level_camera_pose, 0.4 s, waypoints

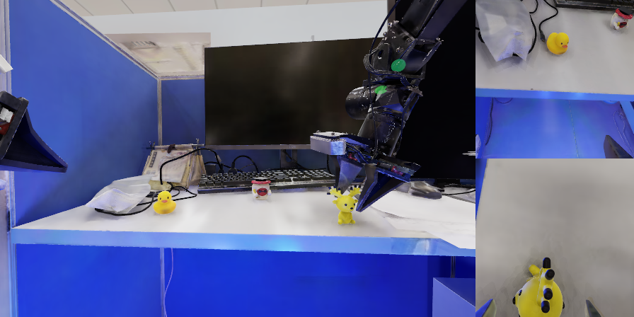R 197 83 390, -36 93 10, -15 -16 98, 58. L -235 25 242, 26 43 86, 96 -22 -18, 88. Camera 129, 0 4 100, 100 0 0
R549521347464593510485484598058 L441506310526543586596478482088

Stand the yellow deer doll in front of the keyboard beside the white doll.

R548524348464593510486485598018
